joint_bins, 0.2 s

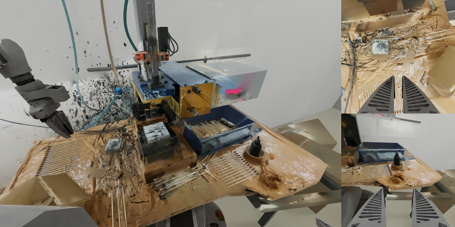R joints -173 13 44 -144 25 5 37, -66 -410 136, 87 2 -49, 8 -99 10, 73. L joints -56 74 154 -78 -27 4 -78, 213 493 200, 3 -19 -98, -98 -18 0, 19. Base. Camera -236 27 588, 85 3 -53, 3 -100 -1

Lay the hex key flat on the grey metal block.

128 128 128 128 128 128 128 157 128 128 128 128 128 128 128 44 130 130 124
